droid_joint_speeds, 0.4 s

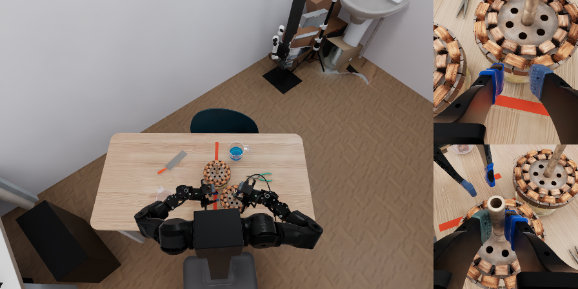R joints -2 66 -30 108 36 24 0, 223 -92 185, 39 72 -57, 88 -48 0, 14. L joints -36 -39 70 83 -28 -35 2, 233 0 127, 9 -81 -59, -99 -10 -1, 27. Camera -161 -8 1370, 48 -1 -88, -6 -100 -2

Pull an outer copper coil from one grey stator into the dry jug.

[0.53, -0.11, -0.27, -0.39, -0.22, 0.73, 0.19, 1.00, 0.04, 0.07, 0.03, -0.05, 0.06, 0.06, -0.02, 0.72]
